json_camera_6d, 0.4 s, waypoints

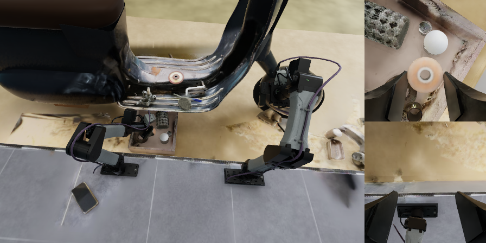R 402 -76 772, 3 4 100, 100 6 -3, 87. L -196 57 1046, 67 2 74, 47 76 -44, 52. Camera 866, 1 -49 -87
{"right": {"position": [0.402, -0.076, 0.772], "rotation": [0.063, -0.997, 0.037, 0.998, 0.062, -0.032], "gripper": 0.087}, "left": {"position": [-0.196, 0.057, 1.046], "rotation": [0.578, -0.646, -0.498, 0.470, 0.763, -0.444], "gripper": 0.052}}

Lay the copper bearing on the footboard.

{"right": {"position": [0.402, -0.076, 0.772], "rotation": [0.064, -0.997, 0.037, 0.998, 0.062, -0.031], "gripper": 0.087}, "left": {"position": [-0.156, -0.044, 0.954], "rotation": [0.305, -0.889, -0.342, 0.893, 0.392, -0.221], "gripper": 0.035}}
